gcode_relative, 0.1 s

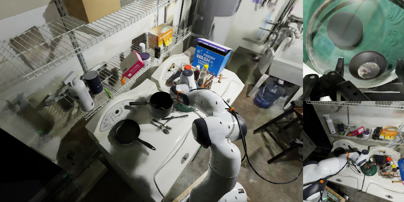R 604 -359 76, 11 -14 -98, -71 68 -18, 71. Camera 92 306 1056, 51 -36 -78, -58 -81 0

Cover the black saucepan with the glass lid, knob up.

G91 G1 X0.2 Y-0.5 Z-2.5 A0.0 B0.0 C0.0 S70.3
